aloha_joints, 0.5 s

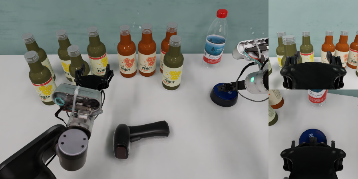R joints 36 41 -34 -85 66 52 -25, 586 -275 59, 64 7 -77, 11 -99 0, 0. L joints -21 28 48 -89 -23 1 35, 593 134 163, 99 -11 0, -11 -99 0, 66. Camera 110 25 588, 68 0 -73, -4 -100 -4
[-0.365, 0.480, 0.832, -1.551, -0.400, 0.012, 0.615, 0.99, 0.620, 0.713, -0.595, -1.477, 1.155, 0.912, -0.436, 0.00]

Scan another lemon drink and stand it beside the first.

[-0.366, 0.561, 0.776, -1.509, -0.453, -0.061, 0.532, 1.00, 0.620, 0.713, -0.595, -1.477, 1.155, 0.912, -0.436, 0.00]
